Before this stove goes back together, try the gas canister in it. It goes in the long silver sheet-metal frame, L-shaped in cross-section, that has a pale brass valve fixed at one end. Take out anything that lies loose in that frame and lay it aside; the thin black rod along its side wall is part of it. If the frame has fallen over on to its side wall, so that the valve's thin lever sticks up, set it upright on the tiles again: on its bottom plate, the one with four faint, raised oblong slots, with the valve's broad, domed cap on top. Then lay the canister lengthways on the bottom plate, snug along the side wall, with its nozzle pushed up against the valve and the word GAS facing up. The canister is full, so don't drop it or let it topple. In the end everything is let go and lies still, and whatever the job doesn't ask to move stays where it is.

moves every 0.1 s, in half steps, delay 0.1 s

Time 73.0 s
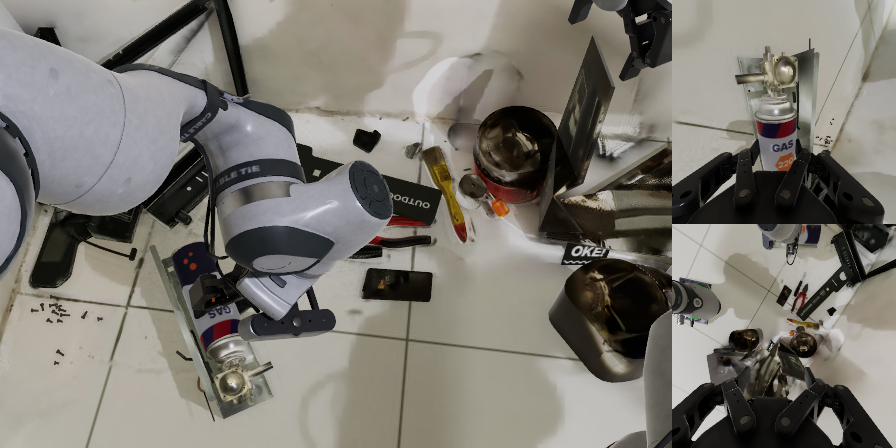C559 R571653390499600500458500591089e635599291 L457738353443582499422445470060e430594306

L494504498506504504490
L496504498506504502490
hold
hold
hold
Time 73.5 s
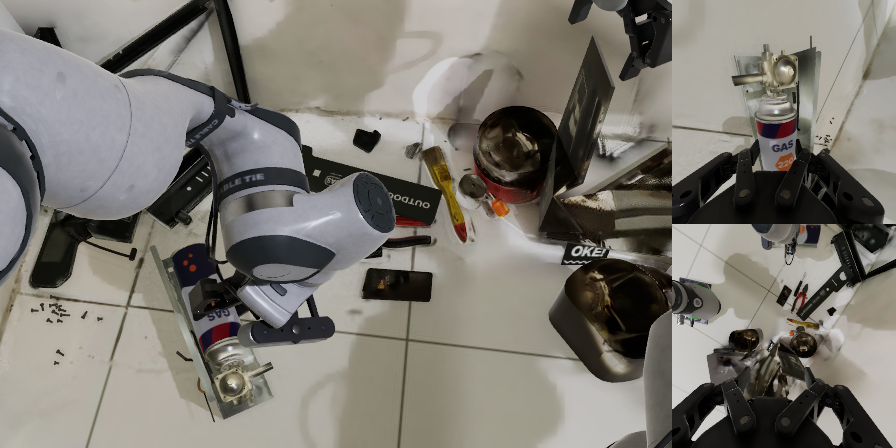C559 R571653390499600500458500591089e635599291 L456739353441581502422445470060e430594306

hold
hold
L498500500500500500514
L498498500500500500507
L498498500500500500507
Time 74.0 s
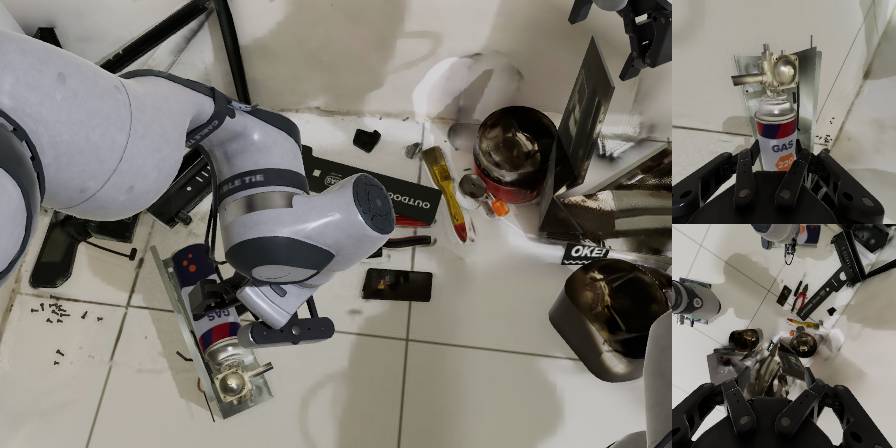C559 R571653390499600500458500591089e635599291 L456739353442581502422445470062e430594305

hold
hold
hold
hold
hold
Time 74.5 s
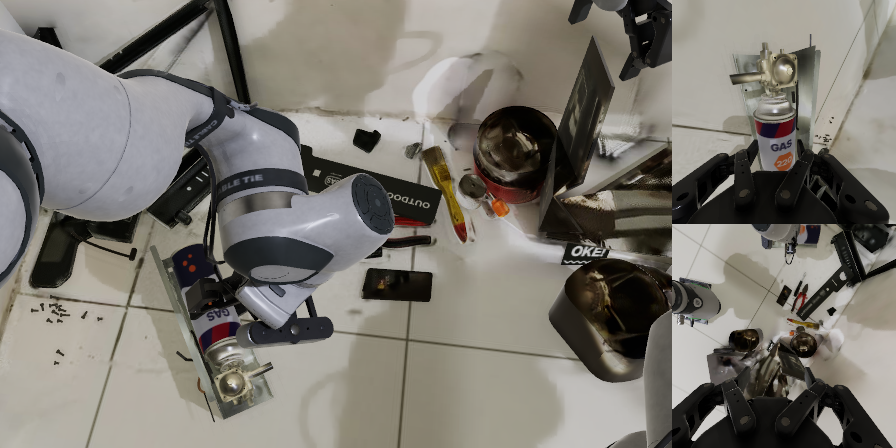C559 R571653390499600500458500591089e635599291 L456738353441581503422445470066e430593305

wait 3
L508494502500500498500
L514486505500500494500
L515478511503500490500
L515472515505500488500
L498474530502500492500
L482480541
L471488551496498496500
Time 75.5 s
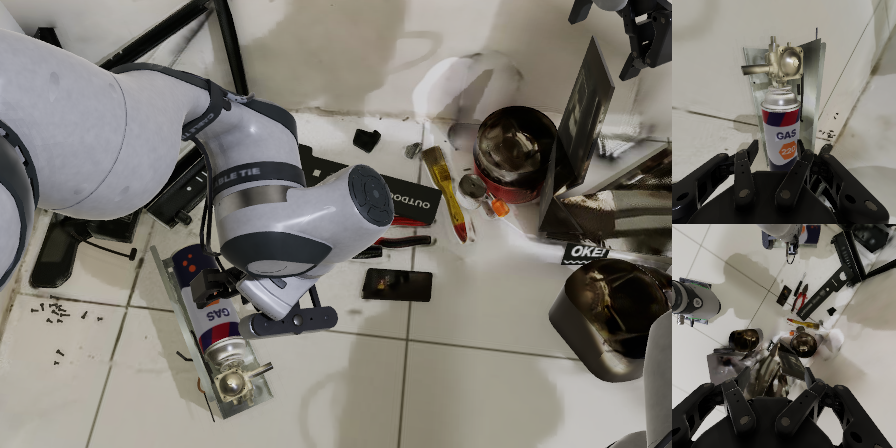C559 R571653390499600500458500591089e635599291 L458736357445583507420449468066e430592303

L471496557494498496500
L475502553494498496500
L480500533494498496500
L483500513494500496500
L484500499494500496500
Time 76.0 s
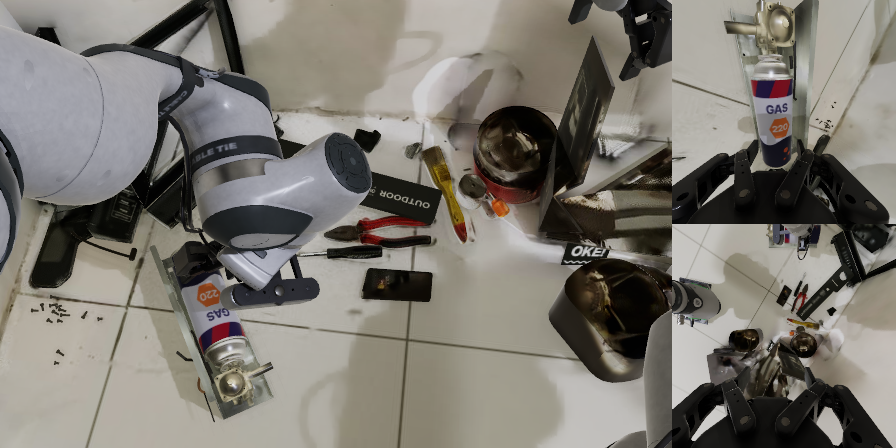C559 R571653390499600500458500591089e635599291 L452733365445583507420450467066e429591302

L484498493494500498500
L483494489
L483492485
L485490483
L485490481
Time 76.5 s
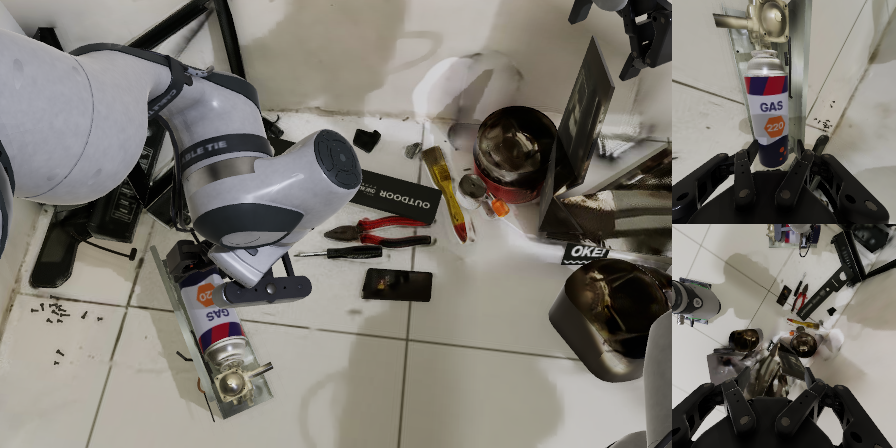C559 R571653390499600500458500591089e635599291 L450733365445584506420450468066e428591302

L485490479
L489492481
L493494484
L495496486494500498500
L497498486494498498500
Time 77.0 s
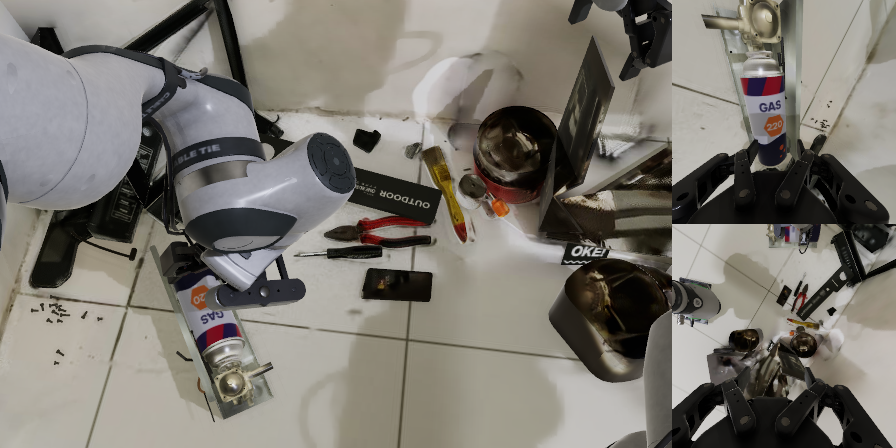C559 R571653390499600500458500591089e635599291 L448732364445583507420450468066e428589300

L497498488494498498500
L499500490
L498500494
L500502496
hold
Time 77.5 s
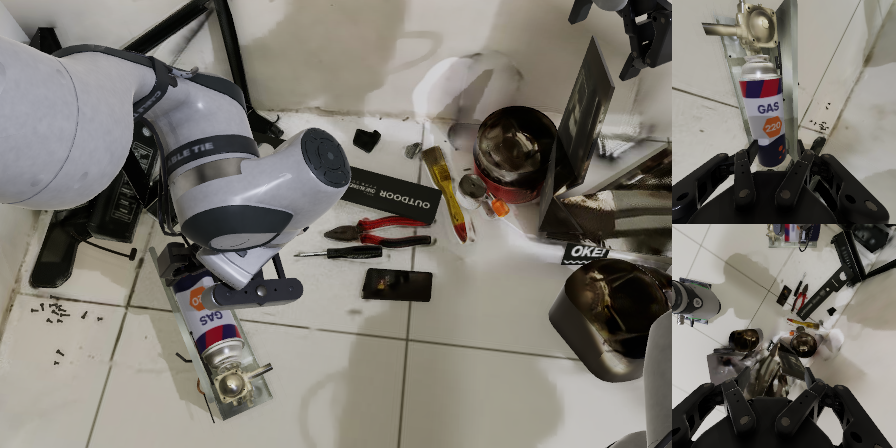C559 R571653390499600500458500591089e635599291 L448732362446584504419450469066e427588299

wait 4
L508482500
L514464503
L522438503502500498513
L522414505506502494513
L520402503510502493511
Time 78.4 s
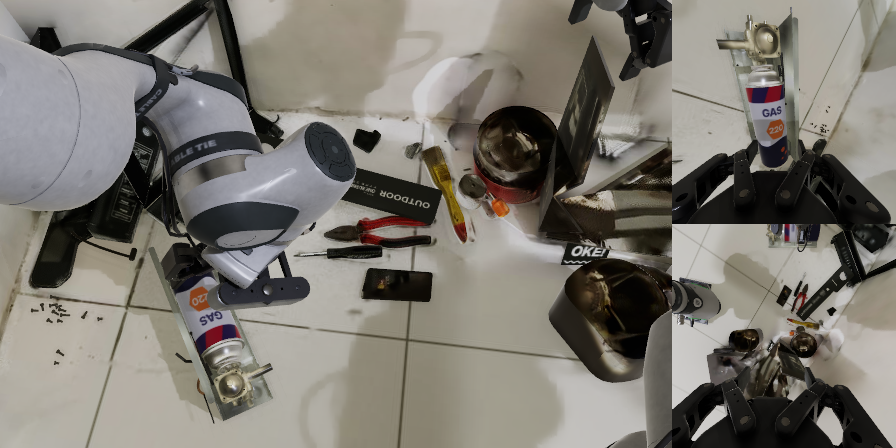C559 R571653390499600500458500591089e635599291 L451729361448586502418452469073e428587296

L514400501512502493500
L512404499513502491500
L512410497513504491500
L506434502510504495500
L498458506510504497500
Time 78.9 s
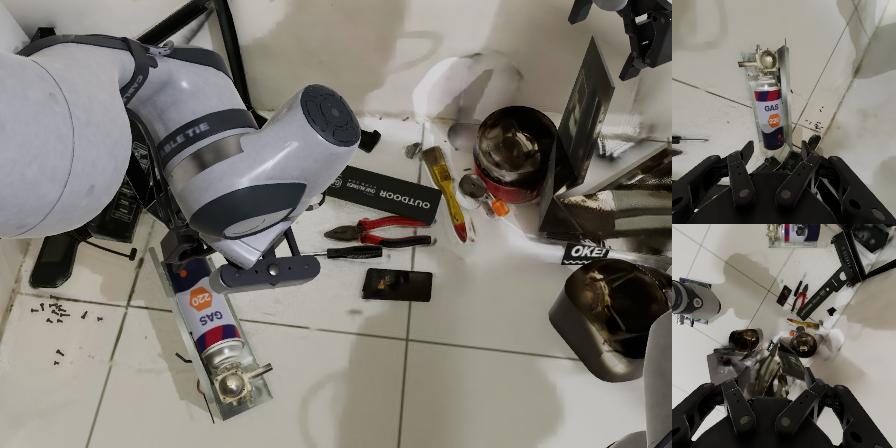C559 R571653390499600500458500591089e635599291 L456714359454588504416457467079e432579282

L498478508508502498500
L499492510504502496500
L503496512
L505496514
L505494514
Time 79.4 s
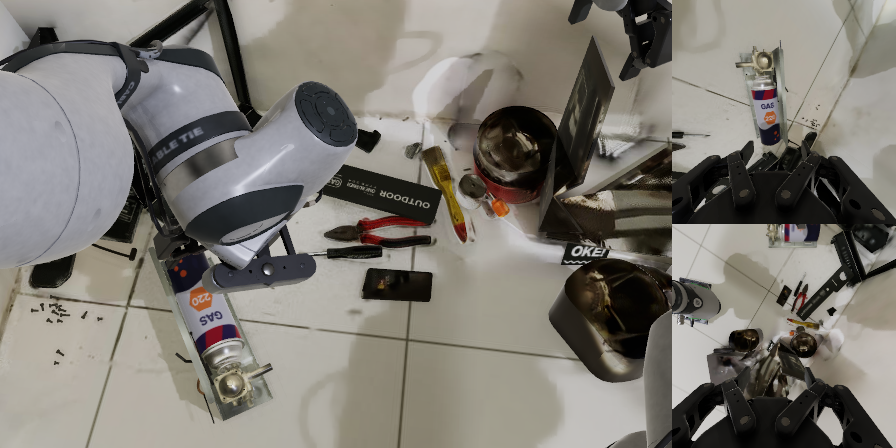C559 R571653390499600500458500591089e635599291 L455710359454588507416458466079e435576275

L506494508
L506494506
L504496504
L502496502
hold
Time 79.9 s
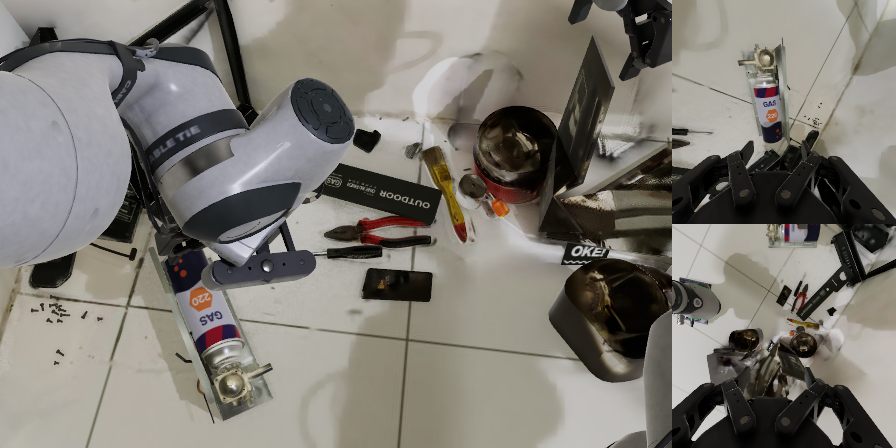C559 R571653390499600500458500591089e635599291 L455710360455589508415460467079e435576275

hold
hold
hold
hold
hold
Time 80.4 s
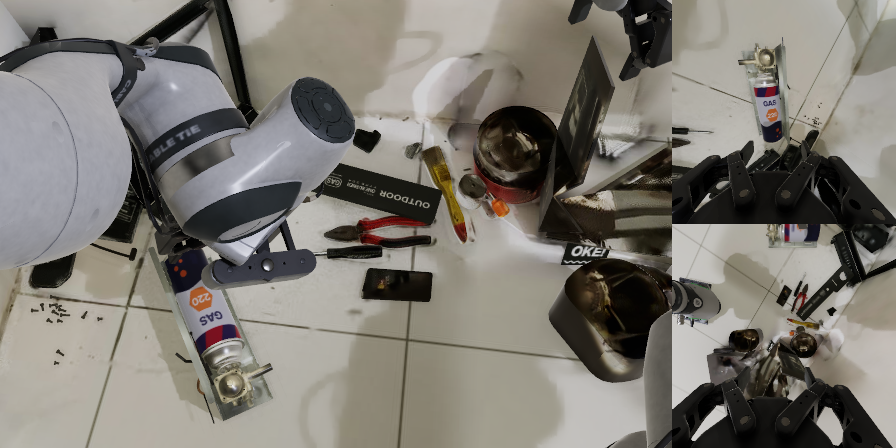C559 R571653390499600500458500591089e635599291 L455710360455589508415460467079e435576274

hold
hold
hold
hold
hold
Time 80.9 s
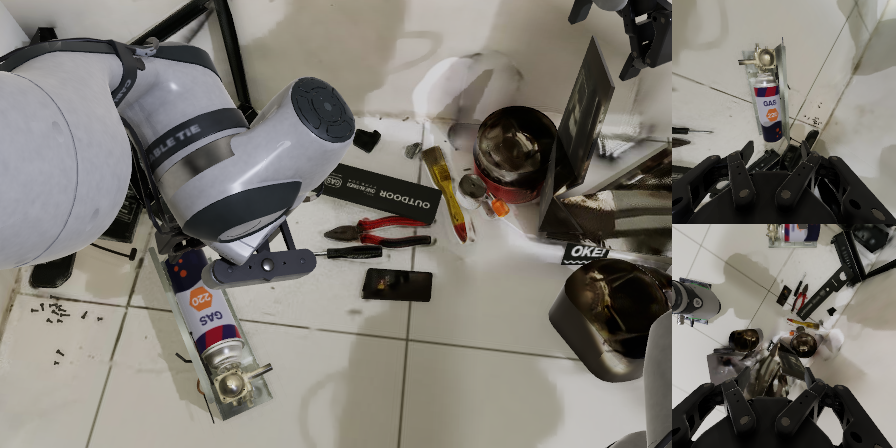C559 R571653390499600500458500591089e635599291 L455710360455589508415460467079e435576274

hold
hold
hold
hold
hold
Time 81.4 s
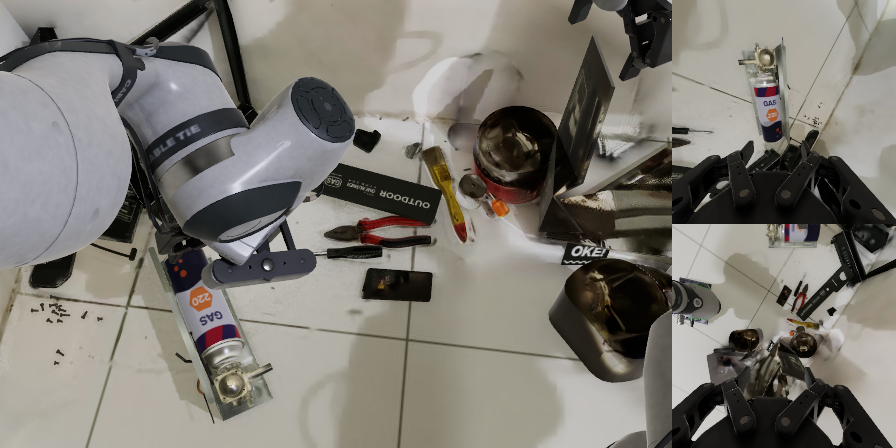C559 R571653390499600500458500591089e635599291 L455710360455589508415460467079e435576274

done
